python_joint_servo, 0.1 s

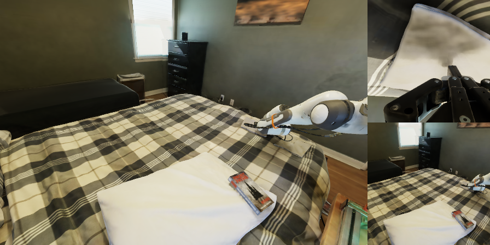R joints -46 82 1 -58 -3 179 1, 611 -623 108, 44 -44 -78, 71 70 0, 0. Camera 263 485 710, 64 -57 -52, -64 -77 5
arm.servo_j([-0.811, 1.428, 0.016, -1.007, -0.057, 3.123, 0.020])
arm.gripper.move(0.000)

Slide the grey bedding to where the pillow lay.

arm.servo_j([-0.805, 1.479, 0.001, -0.989, -0.053, 3.148, 0.028])
